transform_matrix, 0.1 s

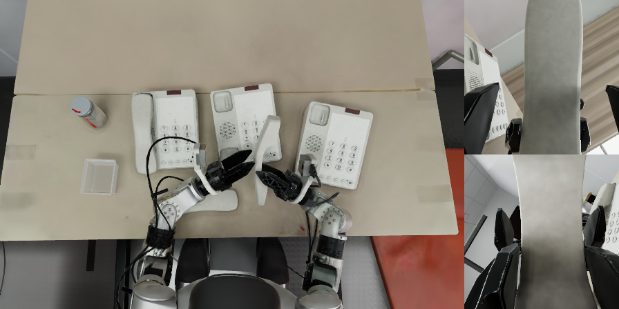R 279 -42 138, 40 87 30, 49 7 -87, 46. L 302 -16 155, 50 -83 26, -53 -5 85, 75. Camera 147 14 863, 22 1 -97, 5 -100 0
right matrix: 0.773 0.494 0.397 0.279 -0.492 0.073 0.867 -0.042 0.399 -0.867 0.300 0.138; gripper: 0.046
left matrix: 0.687 -0.529 0.499 0.302 0.562 -0.050 -0.826 -0.016 0.462 0.847 0.263 0.155; gripper: 0.075

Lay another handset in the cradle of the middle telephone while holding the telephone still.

right matrix: 0.772 0.494 0.399 0.279 -0.494 0.072 0.866 -0.042 0.399 -0.866 0.300 0.138; gripper: 0.001
left matrix: 0.668 -0.561 0.489 0.308 0.564 -0.047 -0.825 -0.028 0.486 0.826 0.285 0.158; gripper: 0.076
